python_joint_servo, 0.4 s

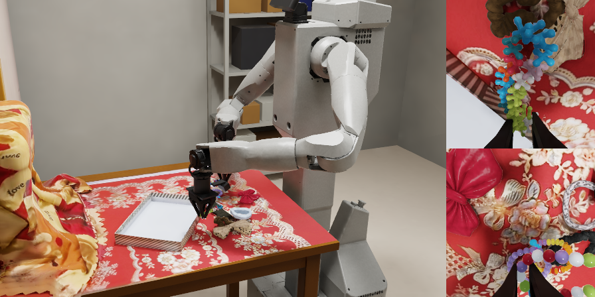R joints -31 -30 65 111 57 -49 99, 387 3 74, -1 1 -100, 96 28 -1, 11. L joints 44 51 -62 -93 -35 -36 78, 559 258 82, 0 0 -100, -27 96 0, 17. Camera 1008 1700 875, -32 -88 -34, -94 34 0
right.servo_j([-0.542, -0.524, 1.132, 1.930, 0.987, -0.862, 1.729])
right.gripper.move(0.011)
left.servo_j([0.760, 0.888, -1.088, -1.624, -0.618, -0.635, 1.363])
left.gripper.move(0.017)

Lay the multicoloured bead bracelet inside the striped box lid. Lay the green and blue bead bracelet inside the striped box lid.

right.servo_j([-0.578, -0.494, 1.107, 1.844, 0.945, -0.783, 1.704])
right.gripper.move(0.000)
left.servo_j([0.790, 0.844, -1.091, -1.537, -0.626, -0.683, 1.357])
left.gripper.move(0.000)
